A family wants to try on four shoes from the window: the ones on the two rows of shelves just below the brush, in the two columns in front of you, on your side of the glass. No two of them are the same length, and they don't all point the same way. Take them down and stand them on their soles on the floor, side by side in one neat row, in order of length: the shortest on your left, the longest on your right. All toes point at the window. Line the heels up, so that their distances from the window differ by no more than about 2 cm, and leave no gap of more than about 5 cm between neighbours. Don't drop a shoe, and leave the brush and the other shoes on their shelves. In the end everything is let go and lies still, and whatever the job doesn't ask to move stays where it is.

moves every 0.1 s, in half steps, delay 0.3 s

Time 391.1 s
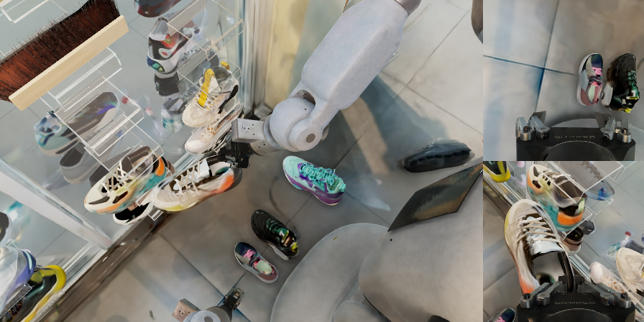C565 R484707345450585518493476597009e575589384 L495771266519595526547468582075e478633184

R548562501499518496492
R551566501497520494492
R548566501499520496492e513566499
R548564501499518496492e517568497
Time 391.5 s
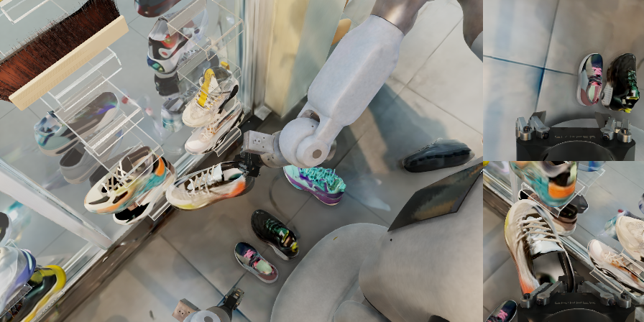C565 R492717346455586523505477597009e576599385 L495771266519595526547468582075e478633184

R550564499496520496492
R547562502499520496492
R548562503499520496492
R550564499499518496492
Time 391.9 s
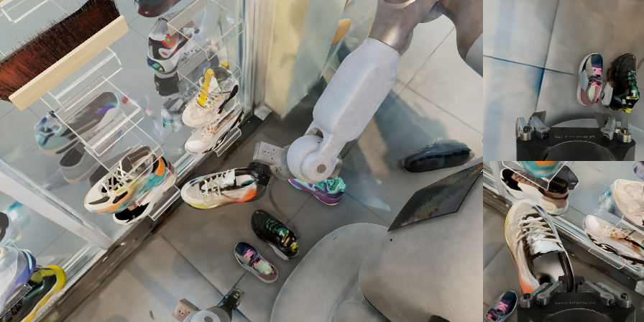C565 R502730347462588528520478596009e578612384 L495771266519595526547468582075e478633184

R551564501499518496492
R551564501499518496492e524560488
R549564502499520496492e526562486
R551564503497520494492
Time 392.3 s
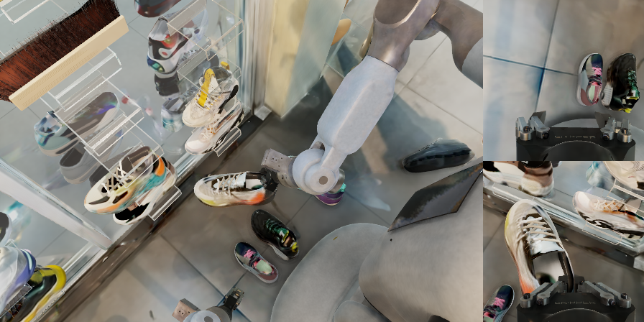C565 R510740349467589532532478592009e580620383 L495771266519595526547468582075e478633184

R548564503497520494492
R548562503499520496492
R548562501500520494492
R550562499500518494492e524552479
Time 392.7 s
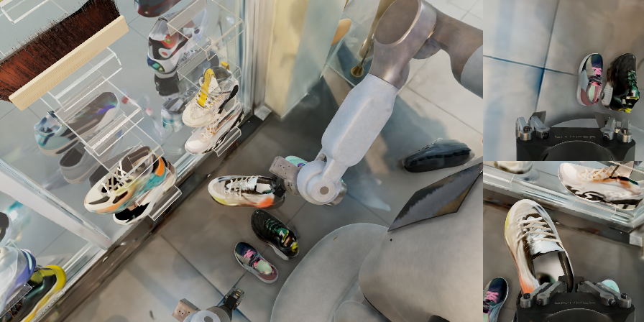C565 R520754350475590535545479587009e584632380 L495771266519595526547468582075e478633184

R548562501499518496492e530552479
R552564502499520496492
R538546505500514497492
R534546500499514499492
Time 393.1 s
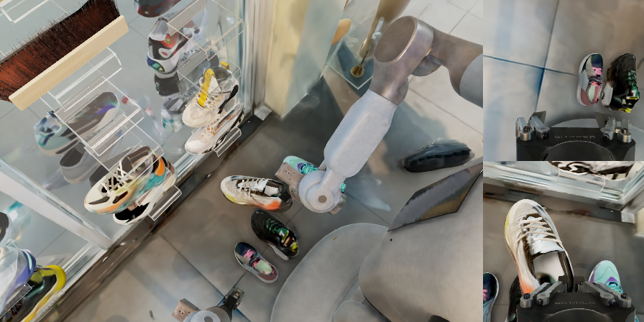C565 R529766351483591538556478580009e587641376 L495771266519595526547468582075e478633184

R540554498497518497492
R552564499497520494492
R534542498499512496492
R530540499500512497492e521532479
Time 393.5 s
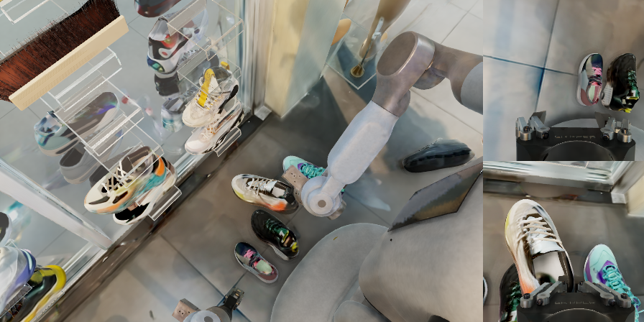C565 R536776353489592539566477572009e591647373 L495771266519595526547468582075e478633184

R535550499499516499492e526540472
R552562499499518496492
R541546499499512496492
R528536498500510497492
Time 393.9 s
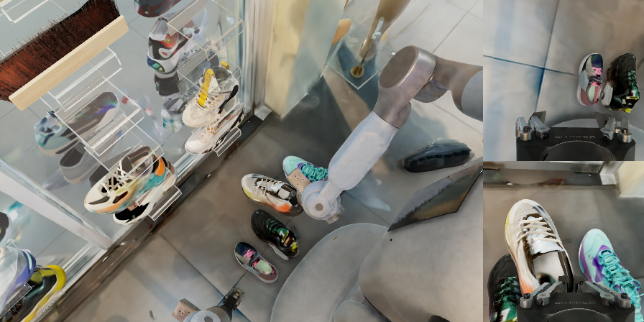C565 R543785353495592539573477564009e594653369 L495771266519595526547468582075e478633184

R525534497500510497492
R527534496499510499492
R523528497499508499492
R517522497500506497492
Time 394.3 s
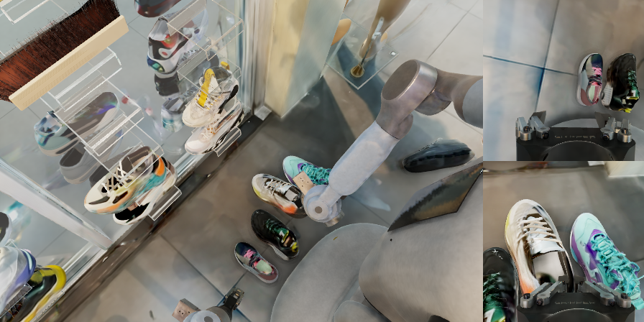C565 R550793354501592539578475557009e597658365 L495771266519595526547468582075e478633184

R514518495
R513516493499502499492e511512489
R516516496499504499492e514512489
R516514496
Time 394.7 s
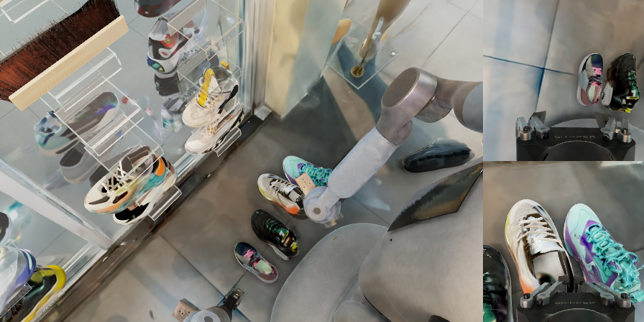C565 R553798355504592538581474552009e597661362 L495771266519595526547468582075e478633184

R517514497499504499492
R513512496
R509508497
R506504494
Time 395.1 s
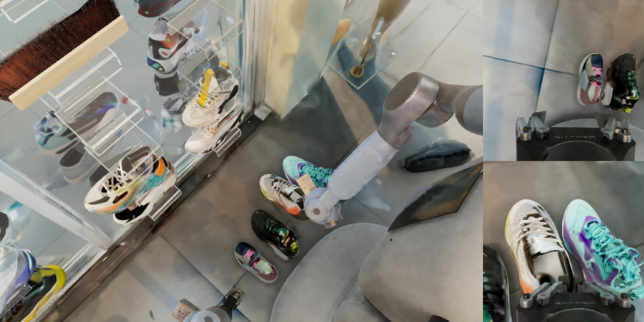C565 R555800355505592538582475551009e599663361 L495771266519595526547468582075e478633184

R504502493
R504502493
R504502493
R503502494
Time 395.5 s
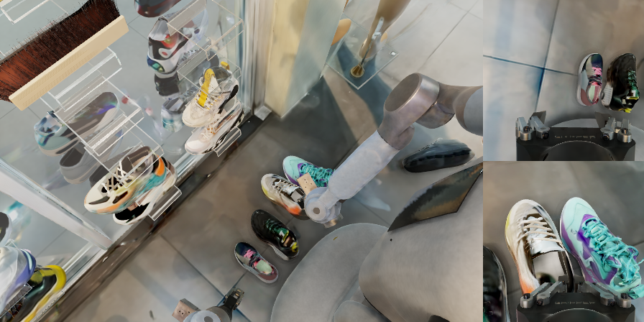C565 R556801355506593537583475549009e599663360 L495771266519595526547468582075e478633184

R501502496
hold
hold
hold
hold
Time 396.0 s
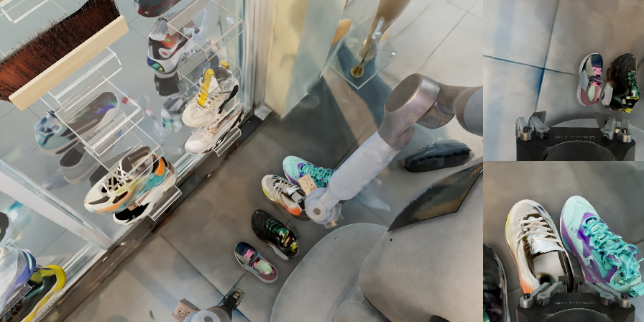C565 R556802354506593537583475550009e599664360 L495771266519595526547468582075e478633184

R510528493500498500492
R519554488
R529562483501496499492
R521538496
R518528499
R516528496e513518473
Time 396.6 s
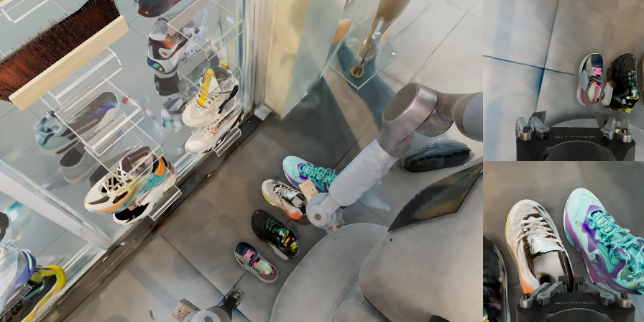C565 R558808352505593537582475551009e599667356 L495771266519595526547468582075e478633184

R519528490e516520471
R520524492
R520518495
R518516496
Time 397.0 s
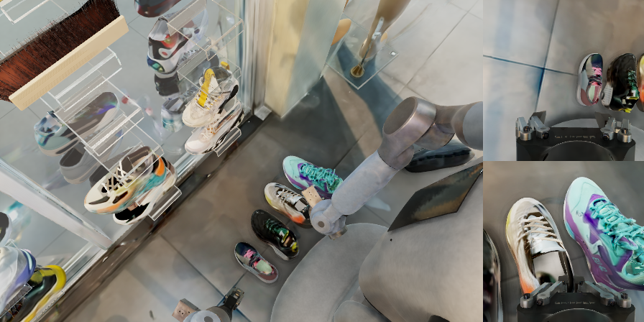C565 R560814350504592538582475552009e600670350 L495771266519595526547468582075e478633184

R516514496
R514514497
R516514496
R514512497
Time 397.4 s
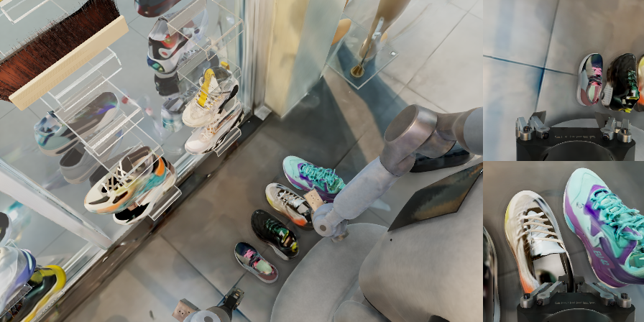C565 R563818349504593538582475552009e601673346 L495771266519595526547468582075e478633184

R513506499
R510502502
R507502502
R507502502
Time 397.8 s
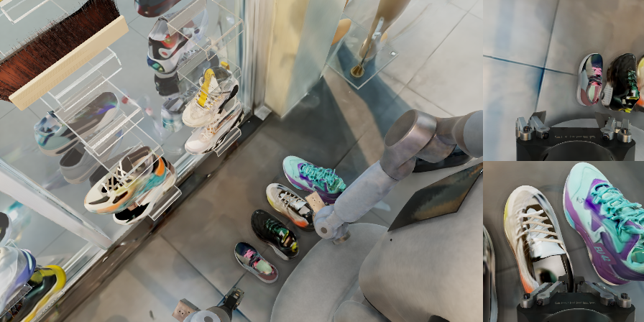C565 R564820348504593538582475552009e601674344 L495771266519595526547468582075e478633184

R507502502
R504500501
hold
hold
R501500501500500500523
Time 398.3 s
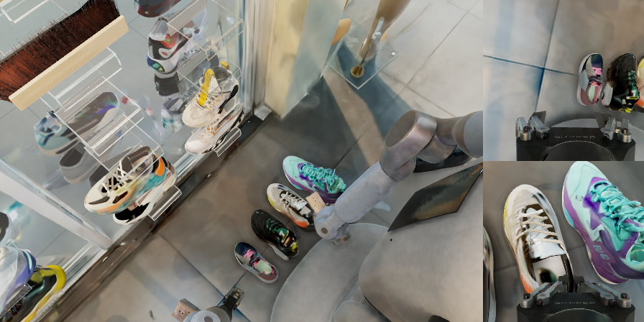C565 R565820348505593538582475552009e601674344 L495771266519595526547468582075e478633184

R501500501500500500523
R500500500500500500519
R499500499500500500506
hold
hold
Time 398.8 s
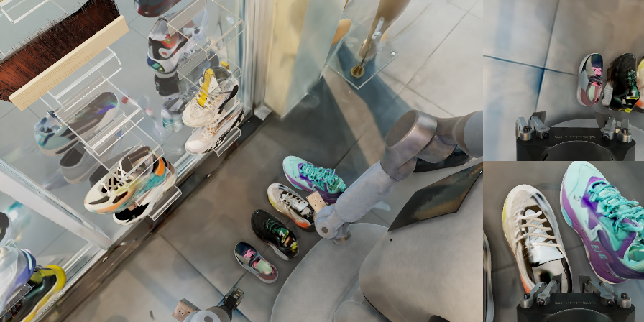C565 R565820349505592538582474552028e601674344 L495771266519595526547468582075e478633184

hold
R494474500
R493448501
R486422505
R486408503496498504500
R487400493483498505540e563444584
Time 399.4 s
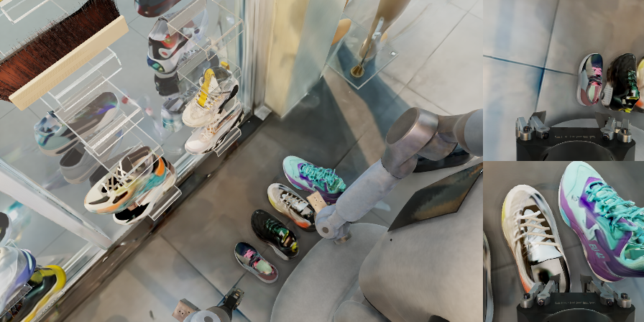C565 R566817349506592538582473551030e603672347 L495771266519595526547468582075e478633184

R492396489472498508540e581432586
R495400486466498511540
R493404484464496512540
R496408484464496512532
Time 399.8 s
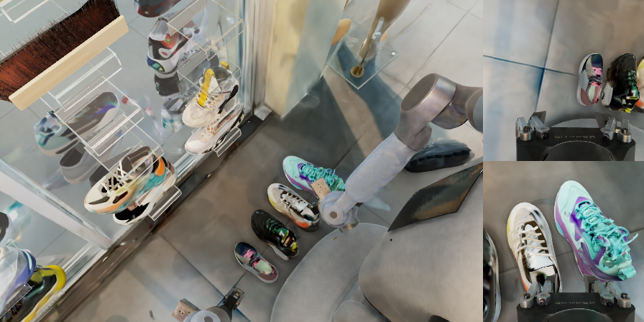C565 R566799350505595532582478553050e611662362 L495771266519595526547468582075e478633184

R496410487464498512520
R496420490467498509506e573436526
R496428496472498508500e565446515
R496458496484500507500
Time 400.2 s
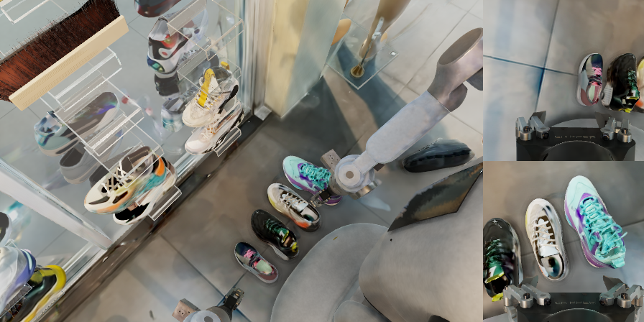C565 R566781347498600507582498558100e627647376 L495771266519595526547468582075e478633184

R499486499
R496496496
hold
hold
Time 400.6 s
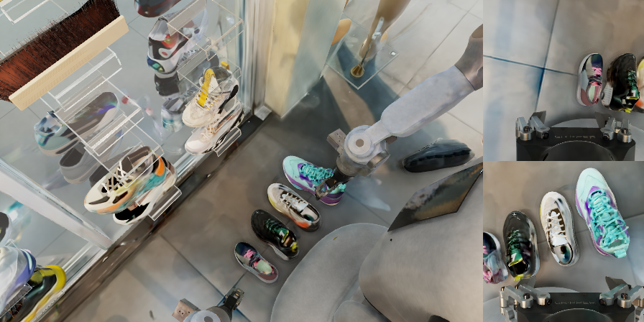C565 R567770347493599491581511558103e637637379 L495771266519595526547468582075e478633184

hold
hold
hold
hold
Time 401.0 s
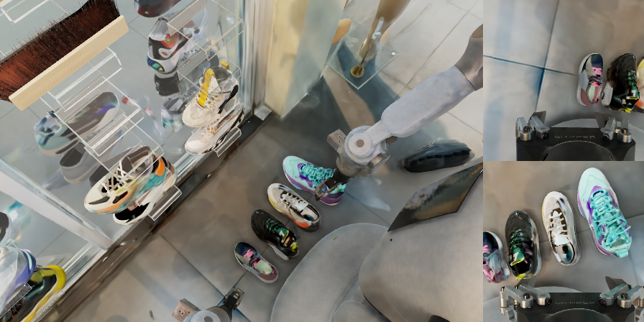C565 R566770346493599491581511558103e637637379 L495771266519595526547468582075e478633184

hold
hold
hold
hold
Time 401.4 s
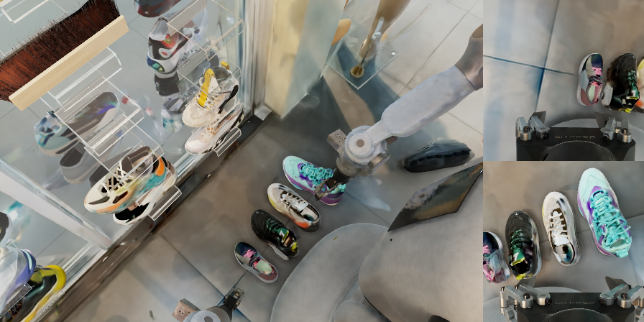C565 R566770346493599491581511558103e637637379 L495771266519595526547468582075e478633184

hold
hold
hold
hold
